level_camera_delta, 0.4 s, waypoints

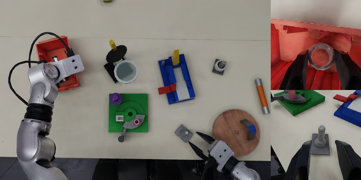R 178 799 25, -69 41 60, 66 1 75, 33. L -228 818 242, 10 94 33, 35 27 -89, 34. Camera 851, 0 98 21, 100 0 0

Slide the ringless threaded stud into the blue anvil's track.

R500500500500500500499 L497502502501499500488
